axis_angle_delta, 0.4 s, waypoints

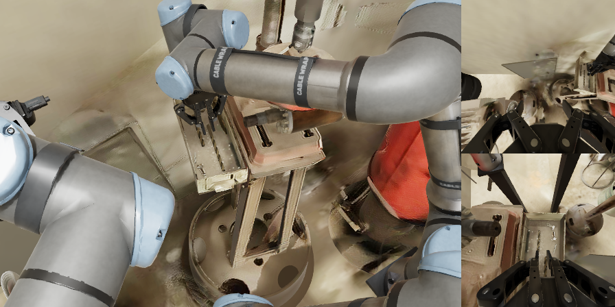R 568 -40 107, -31 -3 -95, 18 98 -8, 22. L 374 326 381, 47 0 -88, 3 -100 1, 88. Camera -23 254 907, 50 -31 -81, -52 -85 0

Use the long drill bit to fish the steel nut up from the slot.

right position: 3.8 -1.6 -4.6; rotation: 0.01 0.62 -0.78 8.7; gripper: 2.2
